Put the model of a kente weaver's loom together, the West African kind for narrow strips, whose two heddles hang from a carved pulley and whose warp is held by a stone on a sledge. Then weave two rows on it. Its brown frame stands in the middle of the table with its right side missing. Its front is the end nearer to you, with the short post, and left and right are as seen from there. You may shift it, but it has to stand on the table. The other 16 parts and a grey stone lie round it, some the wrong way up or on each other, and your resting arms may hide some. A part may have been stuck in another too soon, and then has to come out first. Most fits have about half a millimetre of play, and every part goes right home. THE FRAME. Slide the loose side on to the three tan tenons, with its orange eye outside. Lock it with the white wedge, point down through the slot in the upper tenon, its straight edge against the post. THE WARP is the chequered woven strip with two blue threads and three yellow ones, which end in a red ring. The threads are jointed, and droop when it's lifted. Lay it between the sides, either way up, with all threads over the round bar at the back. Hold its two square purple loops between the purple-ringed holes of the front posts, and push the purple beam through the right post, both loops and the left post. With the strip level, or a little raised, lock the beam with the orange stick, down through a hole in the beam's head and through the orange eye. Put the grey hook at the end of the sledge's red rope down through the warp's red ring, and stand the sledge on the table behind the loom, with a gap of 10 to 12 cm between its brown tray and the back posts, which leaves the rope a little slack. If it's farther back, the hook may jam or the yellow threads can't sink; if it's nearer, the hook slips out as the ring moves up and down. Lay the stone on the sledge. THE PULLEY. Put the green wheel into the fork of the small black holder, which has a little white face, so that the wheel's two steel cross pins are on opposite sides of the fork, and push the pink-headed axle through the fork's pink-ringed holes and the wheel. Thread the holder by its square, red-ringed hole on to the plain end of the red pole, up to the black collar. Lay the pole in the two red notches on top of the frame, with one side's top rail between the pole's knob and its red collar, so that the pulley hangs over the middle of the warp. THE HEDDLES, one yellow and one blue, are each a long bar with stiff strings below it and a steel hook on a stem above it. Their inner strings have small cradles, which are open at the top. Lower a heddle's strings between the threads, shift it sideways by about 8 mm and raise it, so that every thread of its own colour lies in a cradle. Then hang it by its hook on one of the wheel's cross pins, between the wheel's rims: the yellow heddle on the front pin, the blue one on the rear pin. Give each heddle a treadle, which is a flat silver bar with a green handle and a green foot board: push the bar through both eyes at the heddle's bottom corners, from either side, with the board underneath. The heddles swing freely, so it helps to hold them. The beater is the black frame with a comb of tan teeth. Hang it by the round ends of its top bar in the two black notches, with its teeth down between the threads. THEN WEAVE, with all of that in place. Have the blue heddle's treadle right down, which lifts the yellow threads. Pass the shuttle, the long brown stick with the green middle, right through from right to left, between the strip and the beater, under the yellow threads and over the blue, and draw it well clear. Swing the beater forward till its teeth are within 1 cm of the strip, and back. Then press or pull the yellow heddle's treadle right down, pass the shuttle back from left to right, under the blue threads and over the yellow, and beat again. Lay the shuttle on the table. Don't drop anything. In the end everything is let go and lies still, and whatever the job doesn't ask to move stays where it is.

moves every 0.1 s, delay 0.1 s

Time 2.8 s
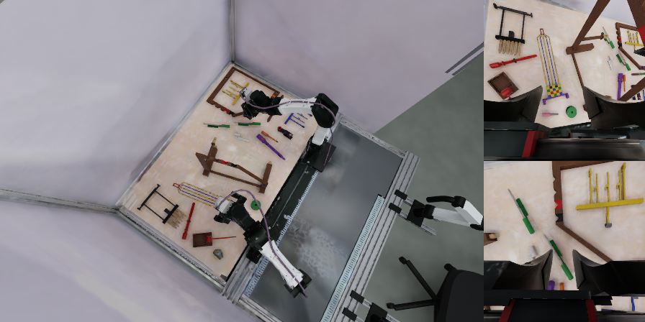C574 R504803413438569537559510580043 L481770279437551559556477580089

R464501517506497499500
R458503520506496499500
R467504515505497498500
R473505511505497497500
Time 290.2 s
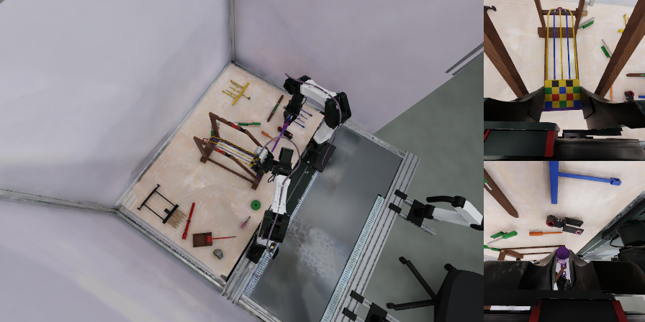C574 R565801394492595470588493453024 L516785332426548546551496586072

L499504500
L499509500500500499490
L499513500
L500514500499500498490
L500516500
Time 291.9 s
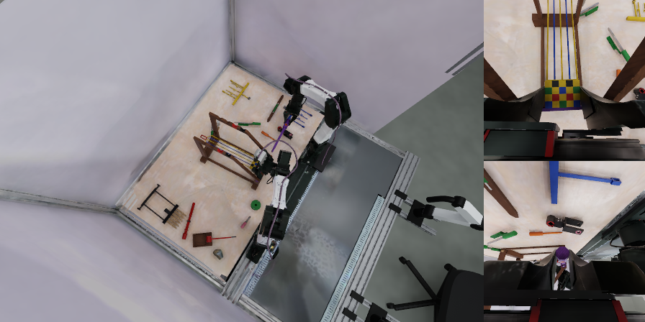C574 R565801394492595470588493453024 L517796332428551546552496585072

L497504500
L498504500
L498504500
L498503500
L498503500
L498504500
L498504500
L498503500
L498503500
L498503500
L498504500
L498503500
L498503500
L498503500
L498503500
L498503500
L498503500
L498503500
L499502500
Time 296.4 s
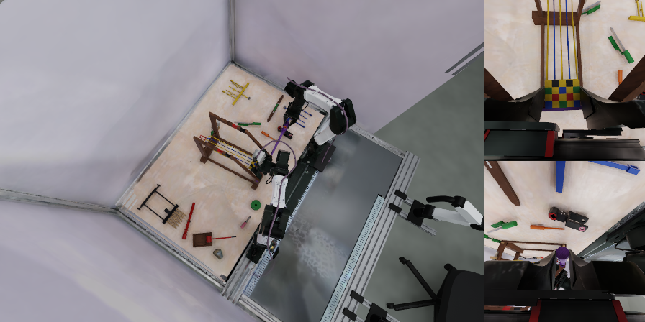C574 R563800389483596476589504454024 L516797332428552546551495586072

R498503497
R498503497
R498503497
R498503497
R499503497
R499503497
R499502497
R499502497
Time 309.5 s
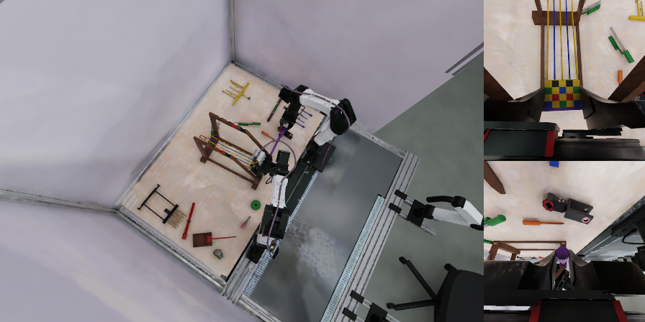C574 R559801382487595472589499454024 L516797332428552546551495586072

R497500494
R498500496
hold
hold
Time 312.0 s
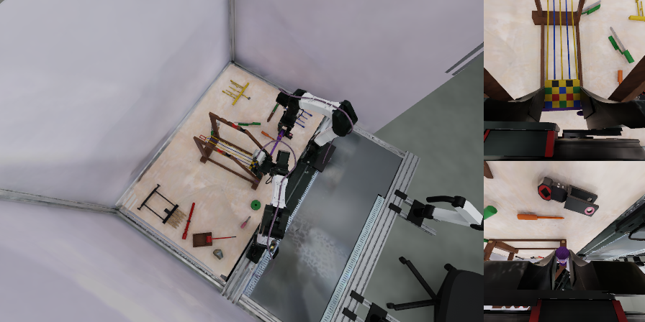C574 R556801377487595472589499454024 L516797332428552546551495586072

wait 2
R499500499
R498500498
R498500498
hold
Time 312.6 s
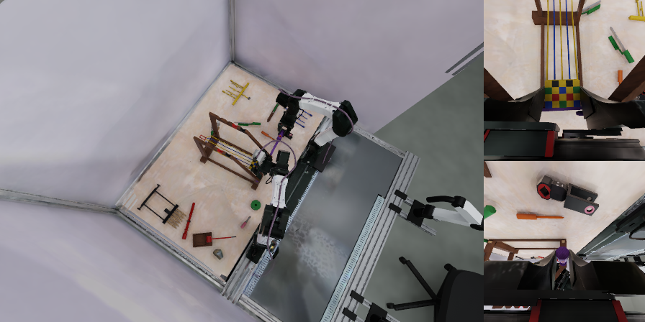C574 R556801376487595472588498453024 L516797332428552546551495586072

hold
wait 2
R498500497
R497500494
R496500492
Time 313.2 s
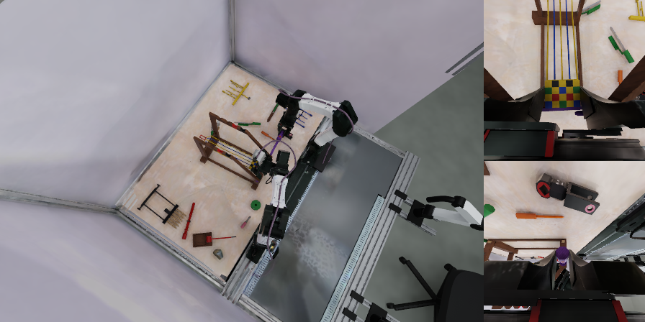C574 R555801375487595472588498453024 L516797332428552546551495586072

R496500492
R496500493
R496500492
R497500494
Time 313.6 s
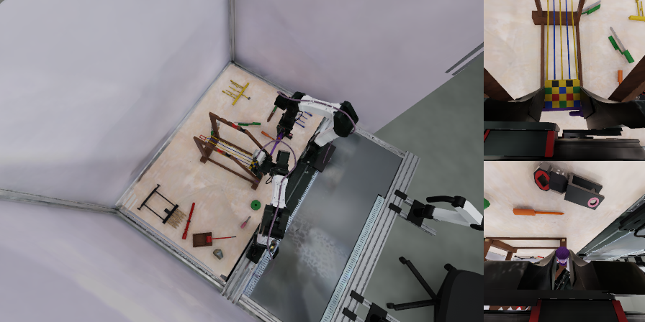C574 R554801373487595472589499454024 L516797332428552546551495586072

R498500497
hold
hold
hold
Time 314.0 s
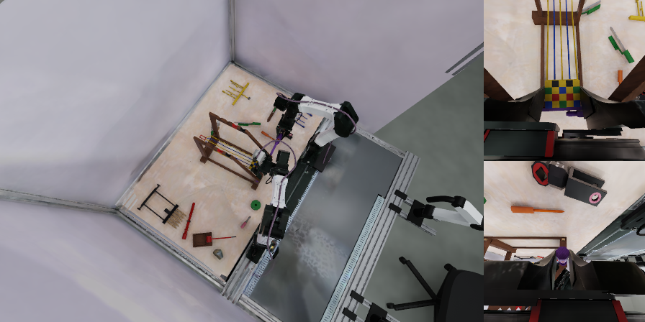C574 R553801372487595472589499454024 L516797332428552546551495586072

R499500497
R497500494
R497500493
R496500493
R496500493
R496500493
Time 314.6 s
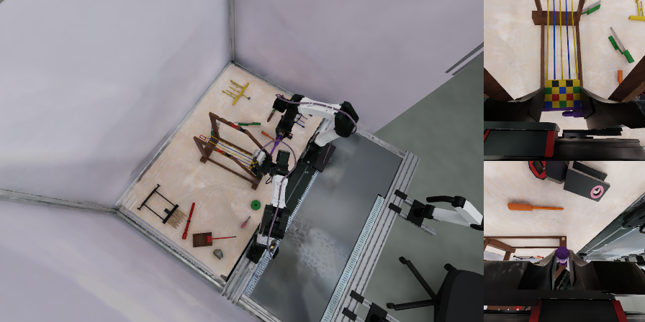C574 R552801370487595472588498453024 L516797332428552546551495586072

R497500495
R499500498
hold
hold
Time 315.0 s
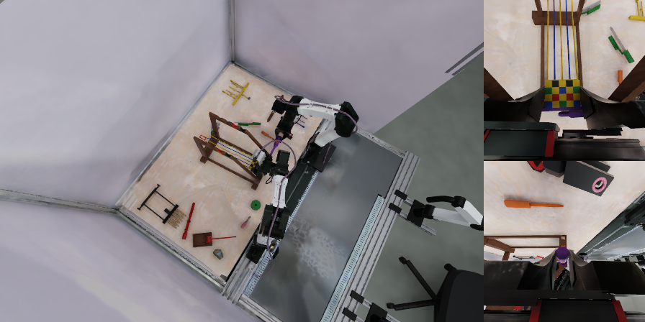C574 R552801368488595472588498453024 L516797332428552546551495586072

hold
R498500496
R496500492
R496500493
R496500493
R496500493
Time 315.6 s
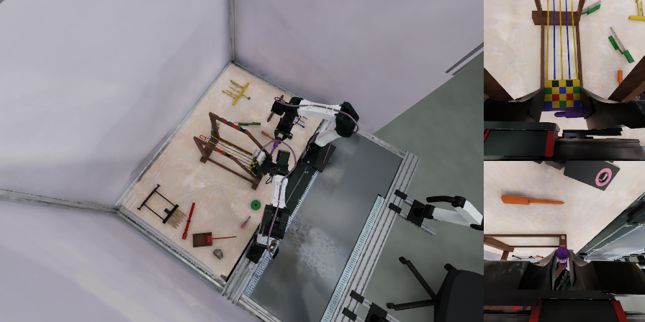C574 R551801366487595472588498453024 L516797332428552546551495586072

R496500492
R496500492
R496500492
R496500492
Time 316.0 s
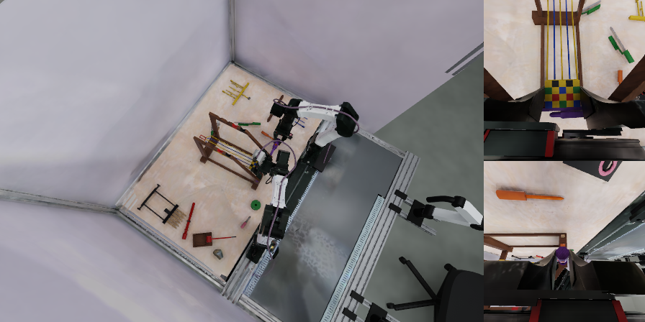C574 R549801364487595472588498453024 L516797332428552546551495586072

R497500495
R499500498
hold
hold
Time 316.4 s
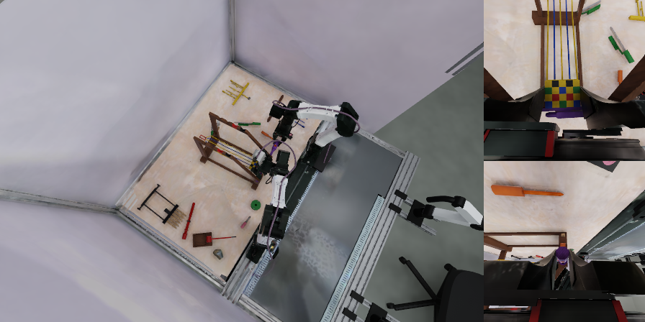C574 R549801362488595472588498453024 L516797332428552546551495586072

R498500496
R496500492
R494500490
R494500490
R496500492
R496500492
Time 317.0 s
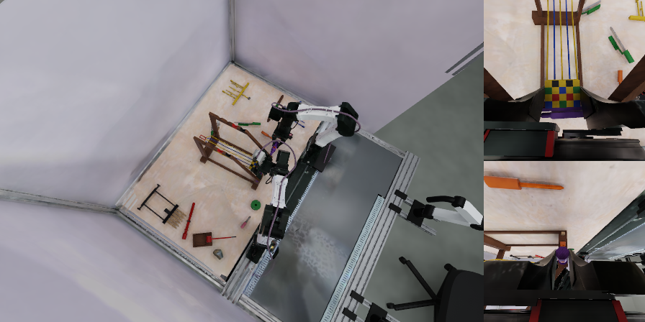C574 R547801360487595472588498453024 L516797332428552546551495586072

R496500492
R496500492
R497500495
R498500497
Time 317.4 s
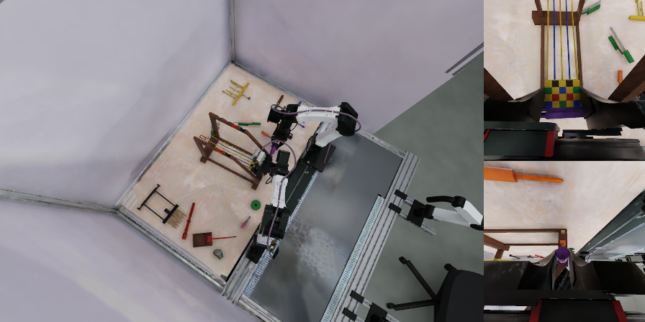C574 R546801357488595472588498453024 L516797332428552546551495586072

hold
hold
hold
hold
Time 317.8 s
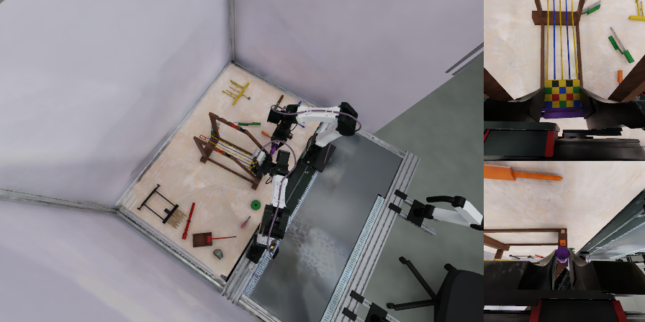C574 R546801357488595472588498453024 L516797332428552546551495586072

R498500498
R497500496
R497501496
R498501497
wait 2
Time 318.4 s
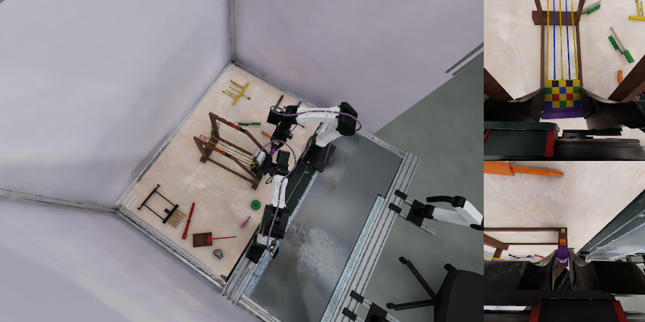C574 R545801356487595473588498453024 L516797332428552546551495586072

hold
R499501498
R497501496
R498501496
R498501497
R498501497
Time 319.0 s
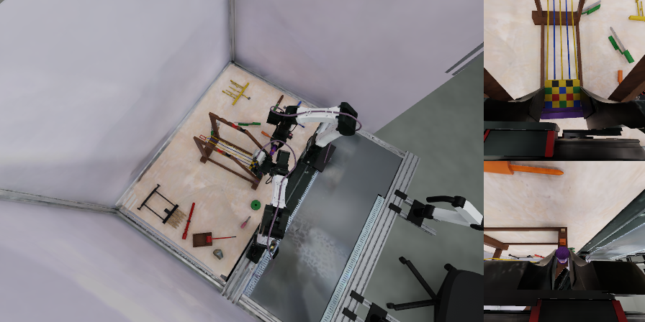C574 R545801355487595473588498453024 L516797332428552546551495586072

R498501497
R498501497
R498501498
R498501498
R498500498
R498500498
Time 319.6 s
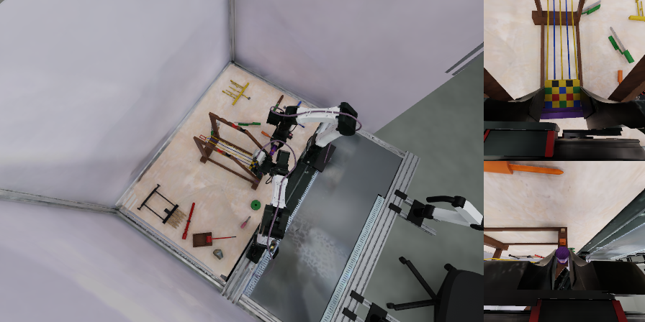C574 R545801355487595473588498453024 L516797332428552546551495586072

R498500498501500503490
R497500498502500506490
R498500498502500505490
R499500499501500504490
R500499499497500496490
R500499498494500491490
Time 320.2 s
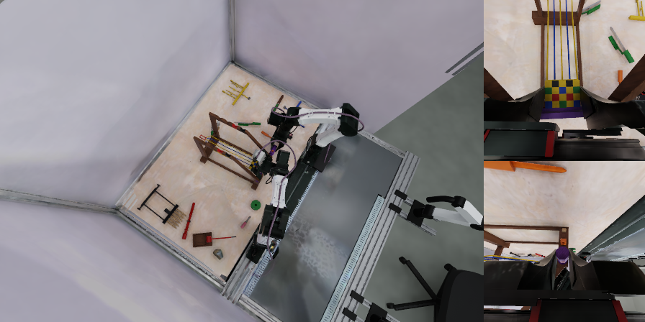C574 R545801355484595474588502453024 L516797332428552546551495586072

R499499499494500491490
R499499499495500493490
R500499500499500499490
R500499501501500503490
